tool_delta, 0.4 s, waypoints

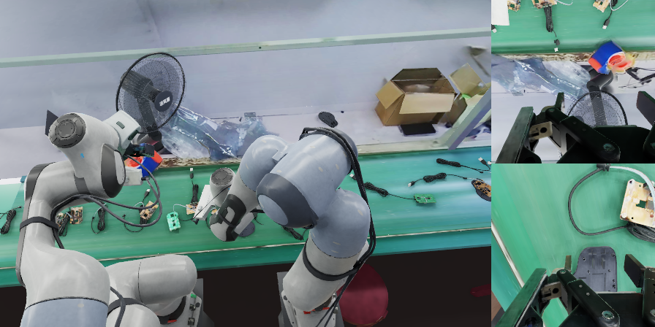R -89 1092 465, 0 100 -1, 20 1 98, 67. L -355 709 523, -4 88 47, -100 -1 -6, 88. Camera 1113, -2 82 56, 100 3 0

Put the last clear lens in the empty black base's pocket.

R462582439499500482476
